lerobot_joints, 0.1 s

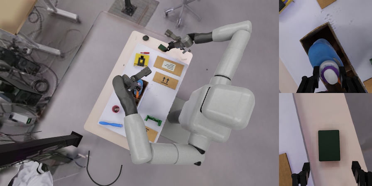R joints 60 93 -98 -106 106 18 -24, 358 -484 52, 48 -12 -87, -23 -97 0, 70. L joints -118 15 120 -76 -58 14 -71, 417 -19 293, -17 -31 -94, -87 49 -1, 33. Camera 313 192 1240, 8 -17 -98, -91 -42 0
{"right_j1.pos": 60.0, "right_j2.pos": 93.4, "right_j3.pos": -98.3, "right_j4.pos": -105.8, "right_j5.pos": 105.5, "right_j6.pos": 17.5, "right_j7.pos": -24.0, "right_grip.pos": 97, "left_j1.pos": -118.4, "left_j2.pos": 15.3, "left_j3.pos": 120.3, "left_j4.pos": -75.7, "left_j5.pos": -58.3, "left_j6.pos": 13.7, "left_j7.pos": -71.2, "left_grip.pos": 46}

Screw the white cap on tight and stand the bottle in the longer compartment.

{"right_j1.pos": 60.0, "right_j2.pos": 93.4, "right_j3.pos": -98.3, "right_j4.pos": -105.8, "right_j5.pos": 105.5, "right_j6.pos": 17.5, "right_j7.pos": -24.0, "right_grip.pos": 97, "left_j1.pos": -113.3, "left_j2.pos": 12.0, "left_j3.pos": 121.4, "left_j4.pos": -70.9, "left_j5.pos": -53.4, "left_j6.pos": 2.0, "left_j7.pos": -73.8, "left_grip.pos": 0}
